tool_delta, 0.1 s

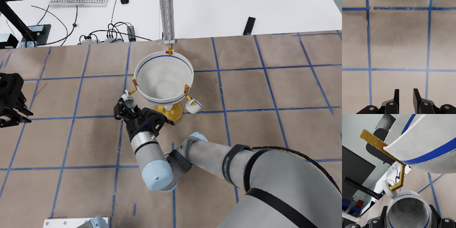R -189 595 325, -42 26 87, 62 78 7, 56. L -474 508 239, 0 100 0, 3 0 -100, 22. Camera 814, -5 91 42, 100 5 0

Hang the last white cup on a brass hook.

R502504501499500497460 L500500500500500500501
